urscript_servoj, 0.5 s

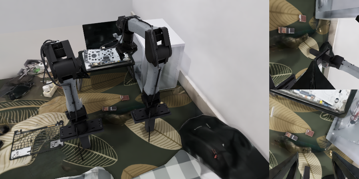R joints 10 85 79 -68 1 -9, 309 -131 342, 28 3 -96, 33 -94 6, 61. L joints 12 85 61 -80 47 18, 221 107 312, -1 -74 -67, 1 -67 74, 0. Camera -610 113 942, 70 -23 -67, -30 -95 1
servoj([0.1811, 1.4780, 1.3756, -1.1836, 0.0192, -0.1583]) # right
rq_move(96) # right
servoj([0.2078, 1.4762, 1.0665, -1.3963, 0.8156, 0.3066]) # left
rq_move(255) # left

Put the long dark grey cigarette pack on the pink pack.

servoj([0.2797, 1.5017, 1.1886, -0.9742, -0.0191, -0.2660]) # right
rq_move(97) # right
